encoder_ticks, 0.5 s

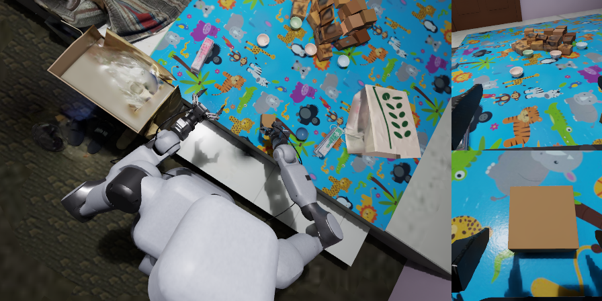R joints -23 50 -47 81 67 -22 17, 553 -98 79, 54 29 -79, 48 -88 0, 100. L joints 100 -63 -28 -128 -18 6 -7, 427 208 347, 96 -16 -22, -17 -98 -4, 100. Camera 125 89 1253, 14 -5 -99, 54 -84 11
1786,2622,1513,2975,2815,1792,2236,100,3188,1329,1733,591,1840,2118,1965,100

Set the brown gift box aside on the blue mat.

1794,2689,1495,2848,2787,1830,2178,100,3188,1329,1733,591,1840,2118,1965,100
